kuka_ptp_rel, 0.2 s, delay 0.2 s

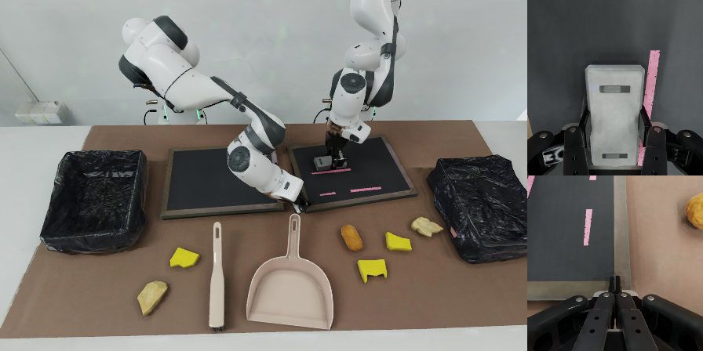R joints -2 46 44 -94 8 146 -77, 568 100 31, -9 61 -79, 99 15 0, 0. L joints 19 -13 -51 -147 -14 139 -116, 389 208 31, 0 1 -100, 99 15 0, 49. Camera 1092 -55 889, -60 1 -80, 2 100 0

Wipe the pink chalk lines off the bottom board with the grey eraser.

R: GRIP(0.0)
L: PTP_REL {A1 -0.04, A2 -2.04, A3 3.08, A4 -2.20, A5 -0.85, A6 -0.02, A7 3.77}
L: GRIP(8.6)
